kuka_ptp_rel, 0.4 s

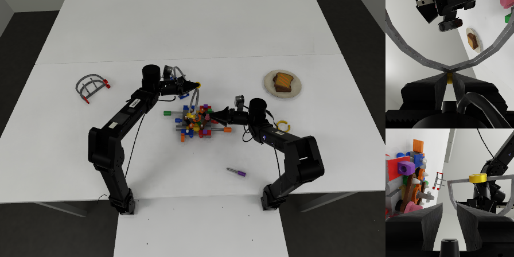R joints 11 92 43 37 -67 66, 321 -70 129, 18 98 -6, -22 10 97, 21. L joints -18 106 83 6 58 -50, 407 -7 223, 18 -97 -14, 42 21 -88, 8. Camera -170 9 908, 49 0 -87, -3 -100 -2

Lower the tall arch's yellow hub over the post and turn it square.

R: PTP_REL {A1 0.29, A2 -2.12, A3 -6.82, A4 11.92, A5 -1.94, A6 -3.16}
R: GRIP(20.3)
L: PTP_REL {A1 -2.68, A2 -1.96, A3 -3.99, A4 5.67, A5 4.35, A6 -0.94}
L: GRIP(0.0)
